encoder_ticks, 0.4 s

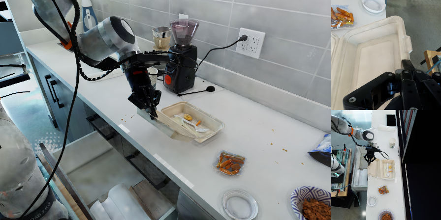R joints 4 -2 13 -135 -41 96 -59, 394 -59 157, -22 -76 -61, -96 6 28, 2. Camera 32 -481 576, 57 58 -58, 71 -70 0
2088,2025,2200,511,1578,3146,1377,2

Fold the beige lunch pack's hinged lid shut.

2085,2165,2196,700,1603,2944,1134,0
